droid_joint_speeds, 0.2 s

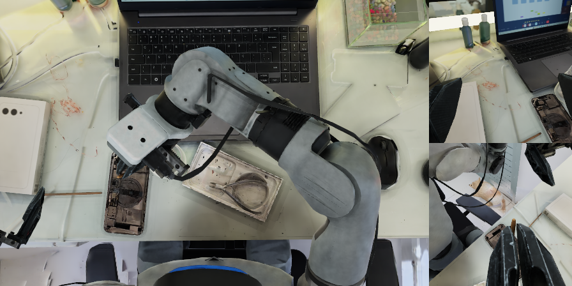R joints -132 -28 111 22 107 -8 80, 181 115 243, -62 59 -51, 70 71 -3, 3. L joints 15 46 93 -44 -38 81 -79, 166 283 188, 89 -37 -28, -37 -93 4, 82. Camera 161 6 862, 9 -1 -100, 0 -100 1

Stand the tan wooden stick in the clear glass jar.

[0.68, -0.10, -0.50, -0.18, -0.76, 0.04, -0.31, 1.00, 0.00, 0.00, 0.00, 0.00, 0.00, 0.00, 0.00, 0.00]
